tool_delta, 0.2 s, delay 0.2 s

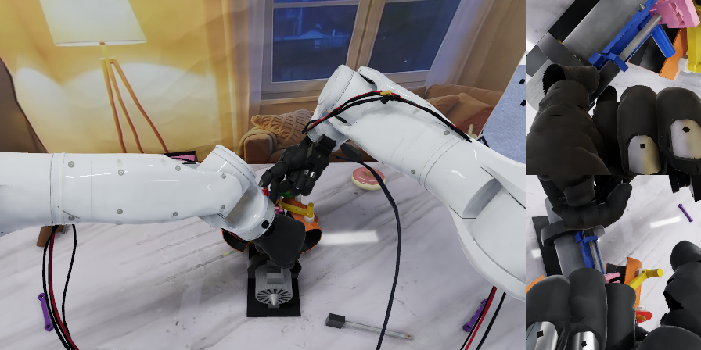R 19 472 416, -65 36 -67, -23 -93 -28, 68, tips -76 -91 192, -67 -178 208, -50 -116 104, -25 -109 113, -14 -106 108. L 16 548 334, -20 95 22, 98 21 1, 10, tips -14 126 204, -5 133 199, -23 116 122, -2 109 119, 11 106 111. Camera 703, -1 70 71, 100 2 0

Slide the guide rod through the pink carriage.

R505490510499501499502t500500500i500500500r500500500 L500500500500500500490t500500500i500500500
